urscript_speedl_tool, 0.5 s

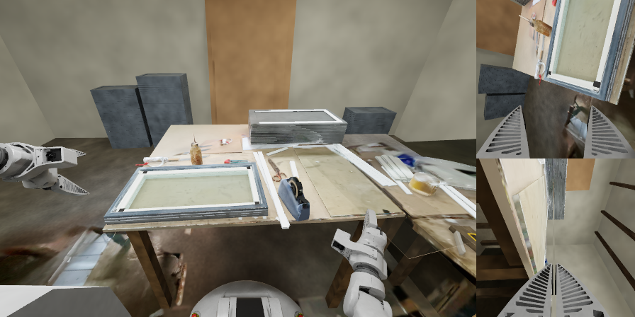R 467 524 492, 53 -2 85, 0 -100 -3, 4. L -504 352 507, -6 67 74, 22 73 -64, 119. Base. Camera 573, -1 51 86, 100 1 0

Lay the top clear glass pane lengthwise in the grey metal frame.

speedl(in_tool([0.002, 0.011, 0.001, -0.03, 0.00, -0.01]), a=5) # right
rq_move(255) # right
speedl(in_tool([0.000, 0.000, 0.000, 0.00, 0.00, 0.00]), a=5) # left
rq_move(3) # left
set_base([0.000, 0.000, 0.000])
